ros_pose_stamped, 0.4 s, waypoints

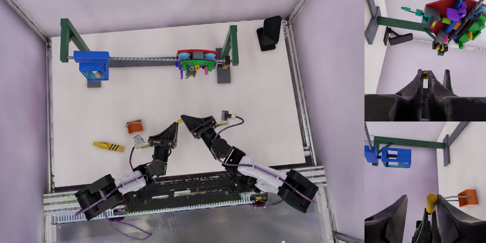R 273 -27 224, 90 43 -9, -1 -18 -98, 42. L 254 22 201, 97 -22 0, 4 18 98, 5. Camera 40 21 1391, 19 -3 -98, -10 -99 1
right_pose: {position: {x: 0.2730, y: -0.0270, z: 0.2235}, orientation: {x: -0.654, y: 0.344, z: -0.402, w: 0.541}}
right_gripper: {position: 0.0420}
left_pose: {position: {x: 0.2536, y: 0.0224, z: 0.2006}, orientation: {x: 0.509, y: 0.491, z: 0.386, w: 0.593}}
left_gripper: {position: 0.0051}

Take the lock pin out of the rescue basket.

right_pose: {position: {x: 0.2680, y: -0.0302, z: 0.2238}, orientation: {x: -0.652, y: 0.346, z: -0.400, w: 0.543}}
left_pose: {position: {x: 0.2581, y: 0.0294, z: 0.2006}, orientation: {x: 0.498, y: 0.502, z: 0.398, w: 0.585}}
left_gripper: {position: 0.0000}
